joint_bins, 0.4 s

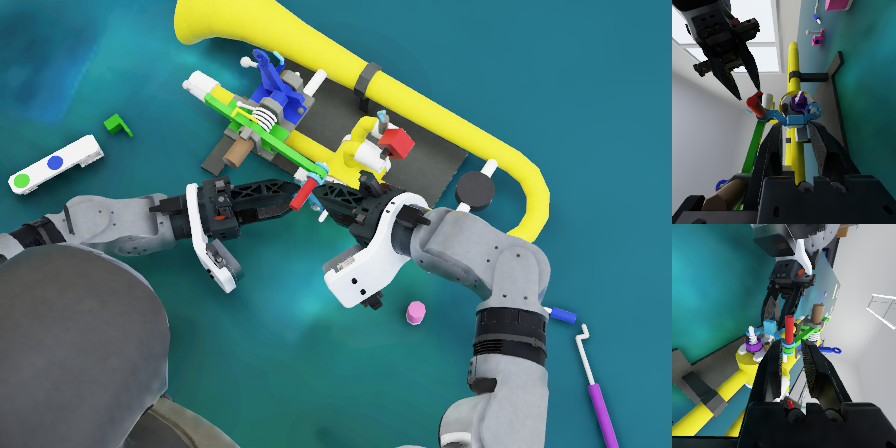R joints -59 -48 39 29 -32 -65 22, 312 -33 137, 16 86 -49, 7 49 87, 19. L joints -32 38 -41 23 56 -28 27, 320 13 79, 57 -82 2, -1 -4 -100, 27. Camera 6 -175 949, 33 14 -93, 40 -92 0

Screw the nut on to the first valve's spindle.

129 128 127 127 130 129 130 66 128 128 128 128 128 128 128 81
